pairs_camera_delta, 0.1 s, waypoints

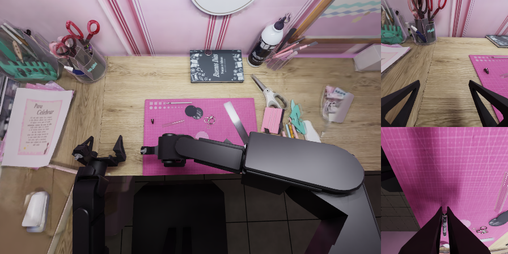R -44 91 572, 7 21 98, -1 -98 21, 10. L -299 43 547, -3 -82 57, 100 -3 1, 99. Camera 613, 2 -19 -98

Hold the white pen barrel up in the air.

R: position x=+11 y=-13 z=-36 rotation rx=-1.3 ry=-9.8 rz=+13.1 grip=-10
